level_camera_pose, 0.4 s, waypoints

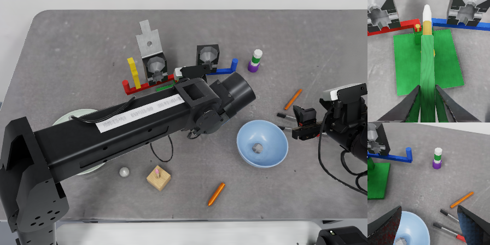R 272 494 296, -21 57 79, 96 -1 26, 60. L 24 555 341, -9 76 64, 99 -3 17, 14. Camera 713, 0 89 46, 100 0 0
R568623324479557579596499526060 L506639335491576564599497517014

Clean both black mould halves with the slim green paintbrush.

L514636336494577563599499511000
